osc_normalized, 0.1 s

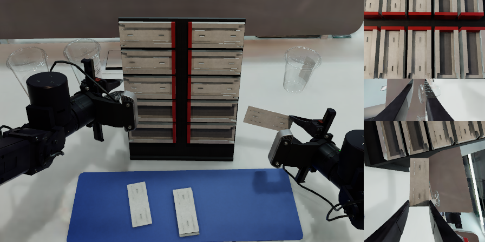R 485 -222 117, 88 40 -25, 36 -23 91, 38. L 543 141 183, 81 -51 -29, -33 1 -94, 25. Camera 8 10 708, 64 0 -77, -1 -100 -1

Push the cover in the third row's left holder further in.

[0.015, -0.008, -0.008, -0.006, -0.013, 0.027, 0.39, 0.006, 0.011, 0.004, 0.005, -0.003, 0.012, 0.47]
